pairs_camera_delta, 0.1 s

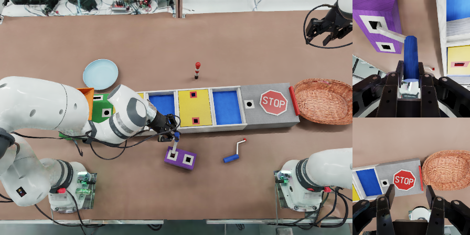R 523 -281 777, 2 35 94, 100 8 -5, 56. L 4 80 933, 62 50 60, 28 -86 42, 22. Camera 1036, -2 -34 -94

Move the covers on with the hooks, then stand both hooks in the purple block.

R: position x=-11 y=+7 z=-2 rotation rx=+0.4 ry=+1.3 rz=+0.8 grip=-10 | L: position x=-1 y=+1 z=-3 rotation rx=+0.9 ry=+0.3 rz=-0.2 grip=-22
